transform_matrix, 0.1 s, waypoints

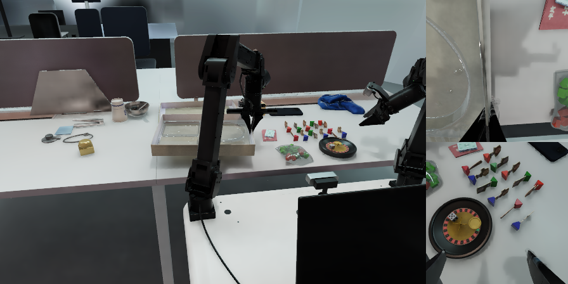R 258 -311 115, 45 54 -71, 76 -65 -1, 87. L 297 92 80, -2 0 -100, -15 -99 0, 2. Camera -619 366 559, 87 -13 -48, -15 -99 0
right matrix: 0.464 0.762 0.451 0.258 0.538 -0.647 0.540 -0.311 0.704 -0.008 -0.711 0.115; gripper: 0.087
left matrix: 0.988 -0.151 -0.018 0.297 -0.151 -0.988 0.000 0.092 -0.018 0.003 -1.000 0.080; gripper: 0.002

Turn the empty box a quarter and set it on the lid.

right matrix: 0.465 0.768 0.440 0.258 0.548 -0.641 0.538 -0.310 0.695 -0.010 -0.719 0.114; gripper: 0.088
left matrix: 0.951 -0.310 -0.019 0.303 -0.310 -0.951 0.003 0.097 -0.019 0.003 -1.000 0.080; gripper: 0.000
